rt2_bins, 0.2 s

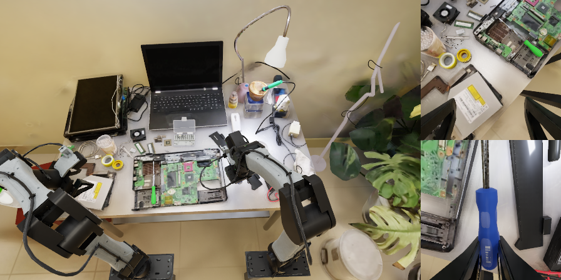R 298 -116 68, 14 3 -99, 40 -92 2, 20. L 251 414 194, 40 -41 -82, -70 -71 2, 77. Camera -84 4 904, 56 -2 -83, -3 -100 0

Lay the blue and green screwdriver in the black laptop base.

0 126 144 133 129 127 128 255 128 128 128 128 128 128 53
